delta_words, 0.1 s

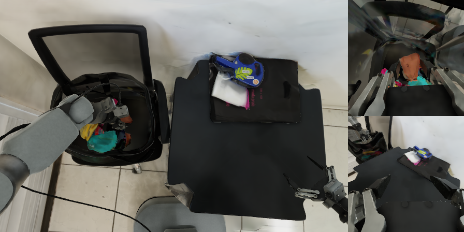R 429 692 -17, -44 55 71, 82 -9 57, 100. L -181 908 177, 32 94 9, 33 -2 -95, 50. Camera 894, 3 98 21, 100 -3 0

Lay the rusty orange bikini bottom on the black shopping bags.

R left 13 away 3 ccw 2 tipright 1 L up 16 near 1 ccw 1 tipright 1 close 3
